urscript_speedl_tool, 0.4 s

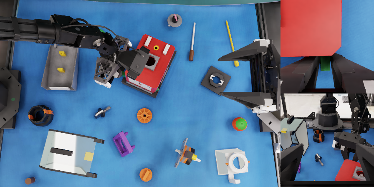R 185 498 152, -100 1 2, 2 -3 100, 68. L -53 748 239, 23 97 -12, -42 -1 -91, 11. Camera 790, 1 97 22, 100 -1 0

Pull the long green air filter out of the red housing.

speedl(in_tool([0.000, 0.000, 0.000, 0.00, 0.00, 0.00]), a=5) # right
rq_move(0) # right
speedl(in_tool([-0.015, 0.001, -0.004, 0.01, 0.00, -0.01]), a=5) # left
rq_move(255) # left
